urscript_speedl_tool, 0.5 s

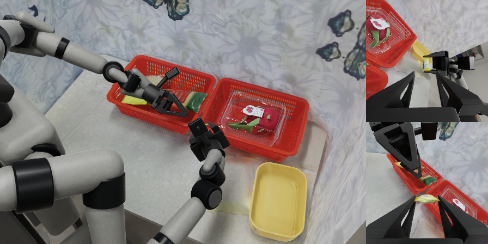R 62 905 680, -24 28 93, 86 -38 34, 49. L 5 881 722, 85 26 -45, -11 -75 -65, 49. Camera 1101, 0 79 61, 100 0 0

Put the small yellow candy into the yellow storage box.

speedl(in_tool([-0.115, 0.091, -0.146, 0.47, -0.77, -0.10]), a=5) # right
rq_move(134) # right
speedl(in_tool([0.000, -0.002, -0.093, 0.00, 0.00, 0.00]), a=5) # left
rq_move(114) # left
